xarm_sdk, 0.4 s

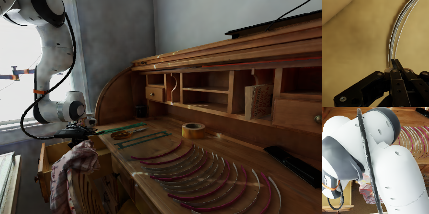R 327 303 -93, -2 1 -100, -76 65 2, 1. Camera 195 -562 316, 60 77 -20, 79 -62 -4
arm.set_servo_cartesian([326.8, 302.8, -93.2, 178.8, -0.3, -130.4])
arm.set_gripper_position(14)

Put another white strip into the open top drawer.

arm.set_servo_cartesian([333.5, 303.5, -138.1, 180.0, 0.1, -129.9])
arm.set_gripper_position(3)
